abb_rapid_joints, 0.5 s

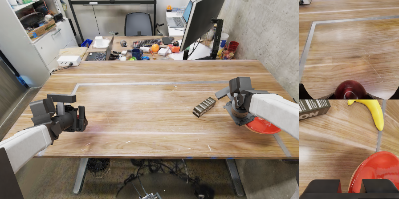R joints -3 104 75 -33 24 -25, 391 -356 89, 40 -43 -81, 16 -84 52, 5. L joints 20 94 53 2 21 16, 409 347 83, 80 -8 -59, -11 -99 -1, 53. Camera 25 36 634, 69 1 -73, 0 -100 -2
T_ROB_R: MoveAbsJ [-2.7,104.4,74.8,-32.9,23.9,-24.7], vmax, fine, tool0;
T_ROB_R: g_MoveTo 5.3;
T_ROB_L: MoveAbsJ [20.2,93.7,52.6,1.8,20.6,16.3], vmax, fine, tool0;
T_ROB_L: g_MoveTo 53.2;

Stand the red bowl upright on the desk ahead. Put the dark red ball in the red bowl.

T_ROB_R: MoveAbsJ [2.5,101.6,76.9,-34.3,18.8,-31.0], vmax, fine, tool0;
T_ROB_R: g_MoveTo 0.0;
T_ROB_L: MoveAbsJ [20.2,93.7,52.8,1.7,20.8,16.3], vmax, fine, tool0;
T_ROB_L: g_MoveTo 12.6;
